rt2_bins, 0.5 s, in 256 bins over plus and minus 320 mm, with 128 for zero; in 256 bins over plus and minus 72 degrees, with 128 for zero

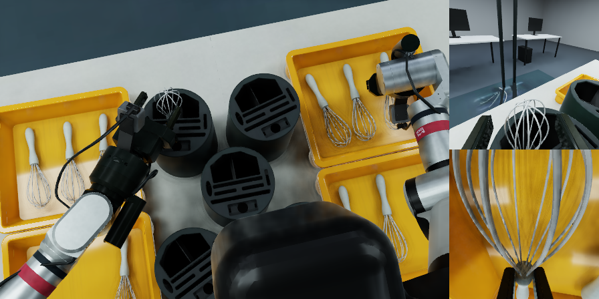R 466 -454 39, 22 -24 -95, 14 97 -21, 14. L 459 103 257, 78 -61 -14, -60 -79 9, 62. Camera 146 41 1097, 23 -5 -97, -21 -98 0

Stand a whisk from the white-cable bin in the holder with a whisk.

0 128 128 140 128 128 128 255 125 130 139 128 128 128 0
